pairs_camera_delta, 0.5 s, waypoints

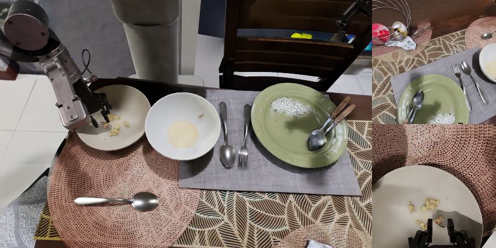R -223 -12 563, 18 63 76, -89 43 -14, 24. L 331 -158 407, -24 84 49, -92 -35 15, 71. Camera 552, 3 -46 -89

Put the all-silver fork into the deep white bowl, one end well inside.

R: position x=-42 y=-20 z=-68 rotation rx=-0.8 ry=+0.1 rz=+0.0 grip=-1
